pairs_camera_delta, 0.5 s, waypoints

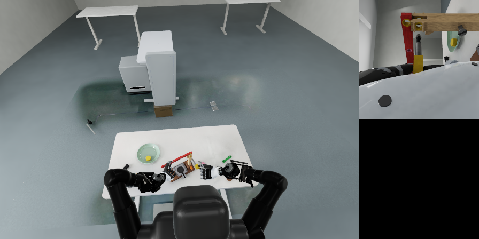R 126 328 1077, -84 -40 36, 2 65 76, 10, tips -26 121 183, -32 159 204, -38 125 157, -59 130 148, -79 136 140. L -60 300 1072, 30 -72 62, 2 66 75, 19, tips 10 119 196, 12 172 203, 23 127 151, 45 133 146, 66 138 140. Camera 1238, -2 -65 -76

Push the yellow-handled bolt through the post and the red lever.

R: position x=+0 y=+0 z=+0 rotation rx=+0.0 ry=+0.0 rz=+0.1 grip=-10 thumb thumb_x=+0 thumb_y=+0 thumb_z=+0 index index_x=+0 index_y=+0 index_z=+0 little little_x=+0 little_y=+0 little_z=+0 | L: position x=+0 y=+7 z=+8 rotation rx=-0.1 ry=-0.1 rz=+0.1 grip=-19 thumb thumb_x=+0 thumb_y=+0 thumb_z=+0
